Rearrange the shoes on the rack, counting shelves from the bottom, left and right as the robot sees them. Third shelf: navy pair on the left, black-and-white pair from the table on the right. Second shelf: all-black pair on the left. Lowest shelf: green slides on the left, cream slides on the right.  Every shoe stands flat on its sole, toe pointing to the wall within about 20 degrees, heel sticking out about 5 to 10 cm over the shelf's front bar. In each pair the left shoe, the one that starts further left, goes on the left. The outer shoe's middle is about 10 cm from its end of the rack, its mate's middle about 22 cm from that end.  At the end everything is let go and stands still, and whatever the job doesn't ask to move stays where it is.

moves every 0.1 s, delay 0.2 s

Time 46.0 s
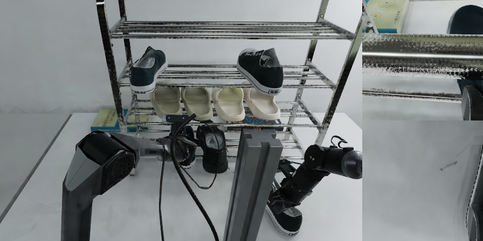C534 R565652363477597508591518537003 L489633427486545588599510511005

R495492501 L500485496
R495492502 L500485497
R495492502 L500485497
R496493502 L501485497
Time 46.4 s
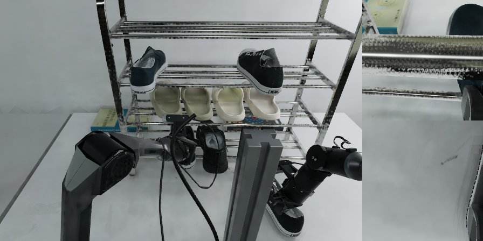C534 R565651362477597508591518536003 L489633426486546587599511511005

R496494503 L500485497
R496495503 L500487498
R497497502 L499488500
R498499501 L497489502
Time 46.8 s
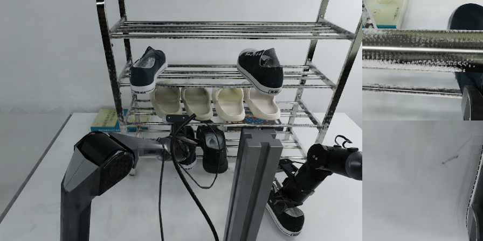C534 R565650362477597508591518537003 L490633425486547587599510510005

L497490502
L497492502
L497495503
L497497502
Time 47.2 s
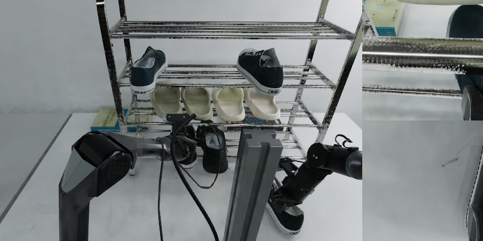C534 R565650363477597509591518537003 L490631425487547587599509510005

L497497502
L498498502
L498499501
hold
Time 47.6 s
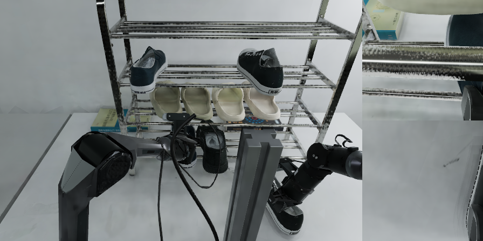C534 R565650363476597509591519537003 L490631425487546588599510510005

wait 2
L499500486501500501496
L497500472502500502496
L496498455502501503496
L498496446501502503496
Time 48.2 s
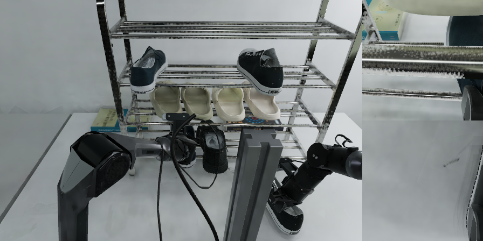C534 R565650363476597509591519537003 L489630423486545588599511510005

L499491436498505502496
L498488430496506501496
R497492489499497500498 L498486426493508500496
R493484477499494500498 L498487425490510501496
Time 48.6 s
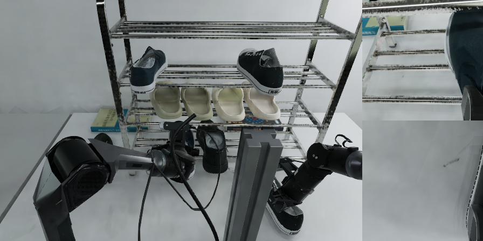C534 R565650363476597509591519537003 L488626406489543590599513506005

R484485462498487500498 L500483433490511501496
R479491452497482499498 L501480441491511501496
R475500452497480498498 L502472455494511501496
R475506455497480498498 L504465465497511501496
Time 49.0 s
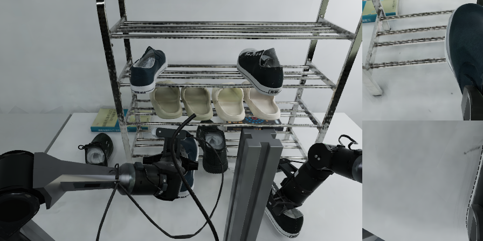C534 R560645356474596507587520545003 L488616383499549587599511495005

R471506470498481498498 L508449478500512499496
R466503484500481498498 L511437485503513498496
R453499501502480499498 L512429493505513497496
R440494514504479501498 L513426497506513497496
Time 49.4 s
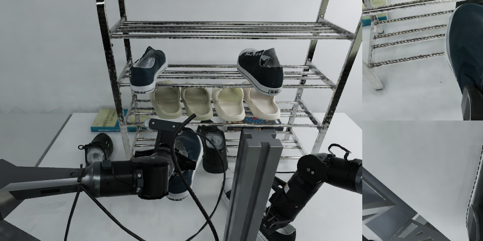C534 R549645343474596497574522563003 L488602372509550586598510484005

R437496521505480501498 L513428503506511497496
R441499521506481501498 L515431507507510497496
R454511517504484500498 L515442515506506498496
R465521513503487500498 L517453522505503500496
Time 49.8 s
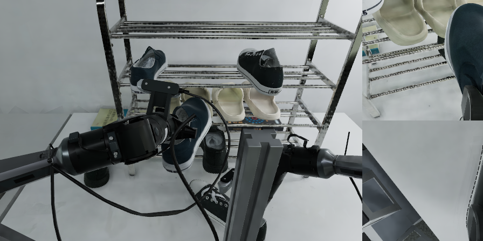C534 R530644346474596492558522578003 L489576372520544588597506475005

R478526510502492500498 L520467535504500502496
R487526508502496500498 L522475545503498503496
R493516505 L522484560502495503496
R496508503 L524488571502494502496
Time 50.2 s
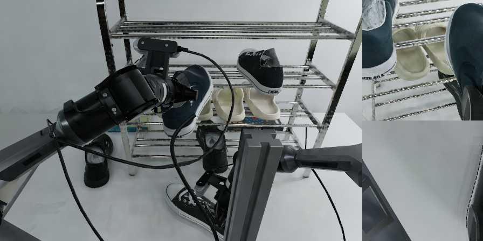C534 R519650350476597491548520586003 L490559380518539590597505478005

R499504500 L522495576503494502496
R501503499 L520501577503495502496
R501503499 L515504569502497502496
R501503500 L511503562502499502496
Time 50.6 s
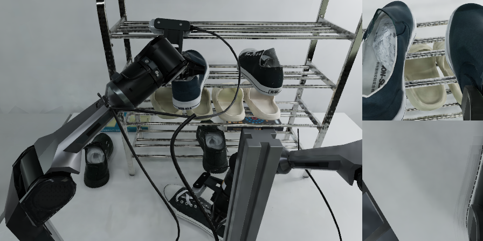C534 R517652351476597492547519586003 L492556402504540591599509492005

R501502500 L510503546
R501502500 L509503534503502500496
L510506522503503500496
L513508515503504499496
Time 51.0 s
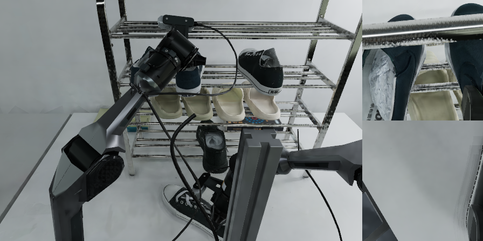C534 R518653351476597492547519586003 L492559420497541591599512498005

L514506511503505499496
L515502509504505498496
L514500507504505498496
L514500507504505498496
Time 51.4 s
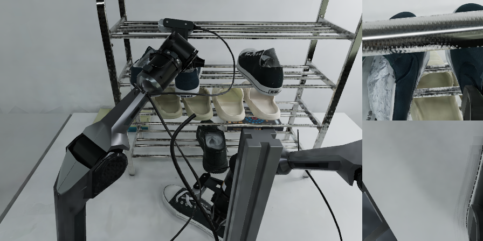C534 R518653351476597492547519586003 L492561423495542591599513499005

L514500507503505498496
L514500507503505498496
L513500506503504498496
L510500505502503499496
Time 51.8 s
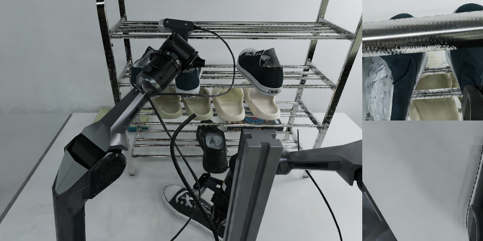C534 R518653351476597492547519586003 L492561423497541591599513498005

L506500503
L503501502
L502501501
L502501501
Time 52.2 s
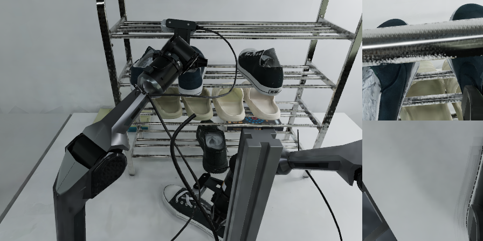C534 R518653351476597492547519586003 L494561425499539592599511496005

hold
R500500500500500500520 L501501501500500500514
R500500500500500500520 L501501501500500500514
R500500500504502504513 L499498500500500500511
R500499499507504507500 L495501498497499502500
